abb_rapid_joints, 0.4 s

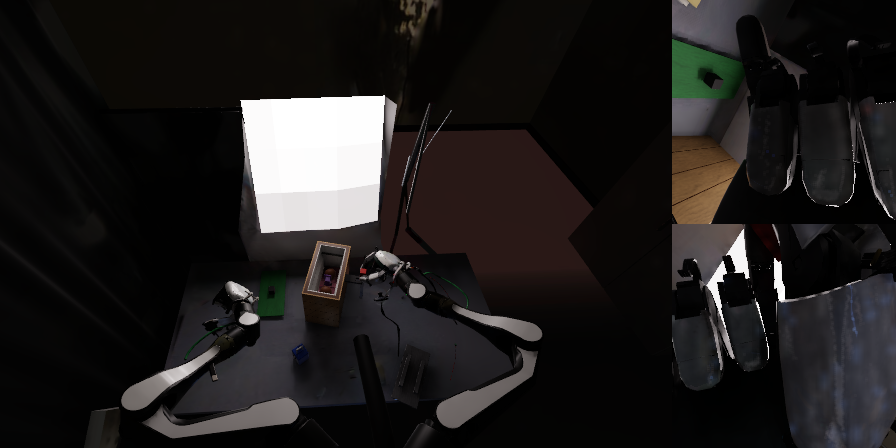R joints -19 -57 57 -103 -25 87, 494 -35 215, 7 86 -50, -100 7 -2, 20, tips 18 92 73, 18 47 77, 19 75 9, 38 72 0, 53 70 -9. L joints 24 -25 33 75 53 9, 335 424 200, -6 29 -95, 98 21 0, 55, tips 27 -115 71, 28 -34 75, 21 -77 4, 37 -74 -6, 52 -73 -17. Camera -126 69 1165, 67 -1 -74, 0 -100 1
T_ROB_R: MoveAbsJ [-18.8,-57.3,56.5,-103.1,-24.5,87.1], vmax, fine, tool0;
T_ROB_R: g_MoveTo 19.6;
T_ROB_R: Set_thumb [17.6,92.4,72.6];
T_ROB_R: Set_index [18.4,46.7,77.0];
T_ROB_R: Set_middle [18.9,75.3,9.4];
T_ROB_R: Set_ring [37.7,72.4,-0.4];
T_ROB_R: Set_little [52.9,70.2,-8.7];
T_ROB_L: MoveAbsJ [24.1,-24.6,32.6,75.1,52.7,9.1], vmax, fine, tool0;
T_ROB_L: g_MoveTo 55.3;
T_ROB_L: Set_thumb [26.6,-114.6,71.0];
T_ROB_L: Set_index [27.6,-33.8,74.6];
T_ROB_L: Set_middle [21.0,-76.8,3.7];
T_ROB_L: Set_ring [37.2,-74.0,-6.2];
T_ROB_L: Set_little [52.4,-72.9,-17.3];

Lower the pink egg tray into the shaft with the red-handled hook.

T_ROB_R: MoveAbsJ [-19.8,-60.2,57.1,-104.5,-27.4,88.6], vmax, fine, tool0;
T_ROB_R: g_MoveTo 0.0;
T_ROB_R: Set_thumb [17.8,92.9,72.6];
T_ROB_R: Set_index [18.4,46.2,77.3];
T_ROB_R: Set_little [52.9,70.2,-8.6];
T_ROB_L: g_MoveTo 60.2;
T_ROB_L: Set_thumb [26.6,-114.4,71.0];
T_ROB_L: Set_index [27.6,-34.0,74.5];
